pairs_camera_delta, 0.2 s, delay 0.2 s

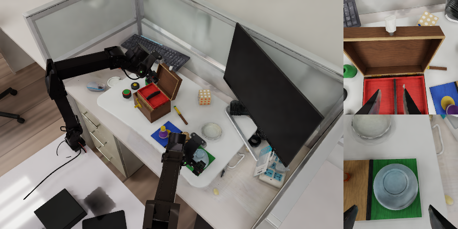R 89 177 1105, 47 12 87, 68 58 -45, 86. L -78 -166 1219, 54 21 82, 59 60 -54, 29. Camera 1063, 0 -61 -79

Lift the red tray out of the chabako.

R: position x=+0 y=+0 z=+0 grip=+1 | L: position x=-32 y=+57 z=+34 rotation rx=-2.0 ry=-7.9 rz=+5.5 grip=+1
